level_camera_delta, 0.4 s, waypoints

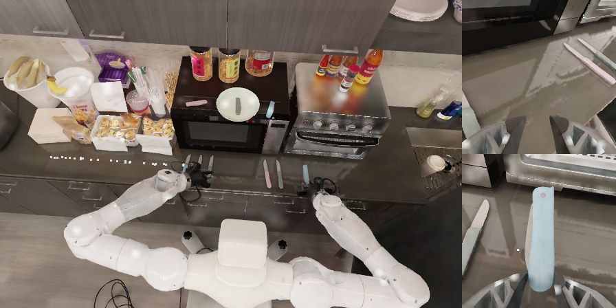R 380 1135 501, -4 67 74, 99 -4 9, 20. L -53 1114 530, 67 58 46, 70 -29 -65, 19. Camera 1216, 2 87 50, 100 -2 0

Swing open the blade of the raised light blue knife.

R384474507542497499480 L529469500529529469499
